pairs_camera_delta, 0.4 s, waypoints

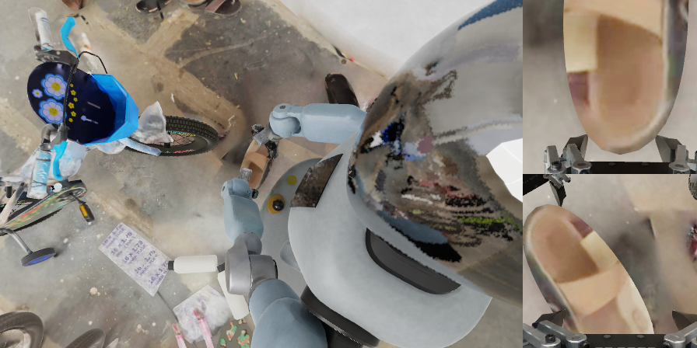R -6 -111 1208, -27 18 95, -56 -83 0, 104. L -65 70 1306, 6 3 100, 94 33 -7, 69. Camera 1313, 0 -18 -98

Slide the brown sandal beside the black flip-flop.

R: position x=+0 y=+0 z=+0 rotation rx=-0.1 ry=-0.1 rz=+0.0 | L: position x=+6 y=-9 z=+1 rotation rx=+1.3 ry=+0.5 rz=-1.3 grip=-1
